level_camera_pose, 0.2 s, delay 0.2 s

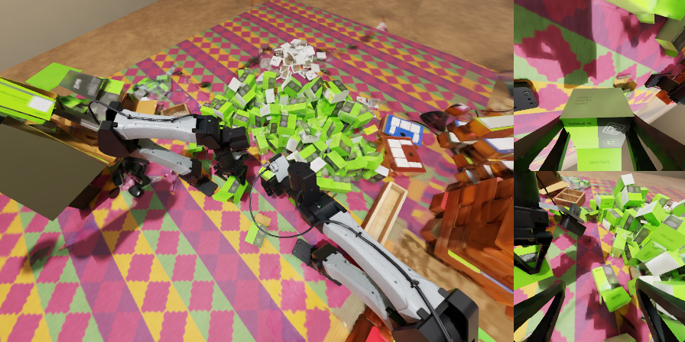R 60 527 255, -43 54 72, 80 -14 59, 98. L -85 576 235, 23 88 -41, 87 -37 -32, 68. Camera 711, 0 90 44, 100 0 0
R515632314457554572580486559098 L479644309523588459587463468068

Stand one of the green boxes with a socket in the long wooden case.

R513627315452546575581489558098 L489628331561560448579452538066
